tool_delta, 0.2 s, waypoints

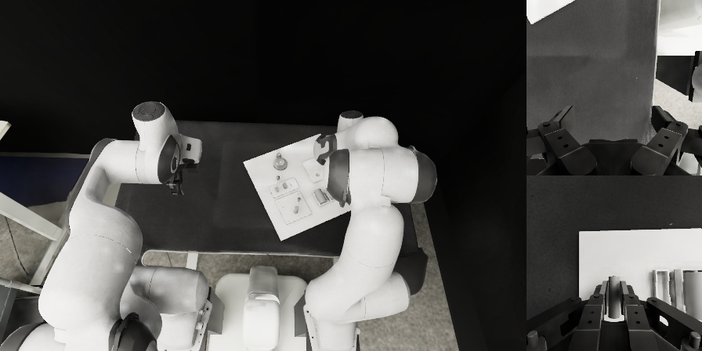R 341 1118 578, 13 94 -30, -93 1 -38, 13. L -245 859 458, 0 100 1, -3 1 -100, 85. Camera 1177, 1 88 48, 100 -1 0

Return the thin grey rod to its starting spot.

R491486511500501498487
